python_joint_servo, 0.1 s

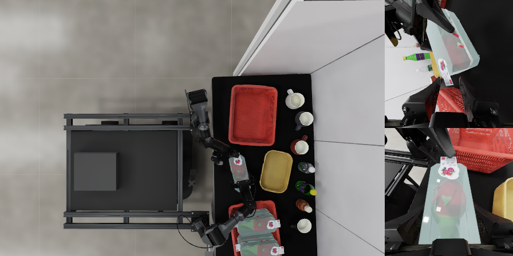R joints 29 99 -57 59 52 -108, 224 0 87, -14 72 -68, 98 19 0, 85. L joints -78 60 -22 78 42 -14, 190 111 114, 73 -39 -55, -48 27 -83, 41. Camera -14 244 2011, -2 1 -100, 100 -1 -2
right.servo_j([0.506, 1.725, -0.995, 1.023, 0.916, -1.883])
right.gripper.move(0.085)
left.servo_j([-1.368, 1.053, -0.377, 1.356, 0.729, -0.242])
left.gripper.move(0.041)

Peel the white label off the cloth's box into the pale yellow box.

right.gripper.move(0.074)
left.servo_j([-1.371, 1.059, -0.396, 1.350, 0.744, -0.250])
left.gripper.move(0.040)
